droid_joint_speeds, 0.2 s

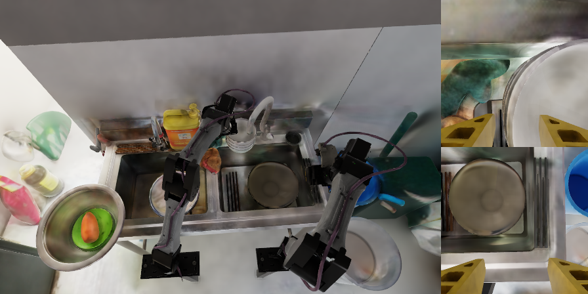R joints -36 71 70 -69 -14 -33, 233 -328 387, 41 1 -91, 1 -100 -1, 50. L joints -26 130 121 -52 -2 -26, 503 -27 312, 45 -17 -88, -3 -98 18, 32. Camera -101 11 1140, 53 0 -85, -5 -100 -2

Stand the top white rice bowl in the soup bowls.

[0.00, 0.00, 0.00, 0.00, 0.00, 0.00, 0.47, 0.00, 0.02, 0.02, -0.01, 0.00, 0.00, 0.67]
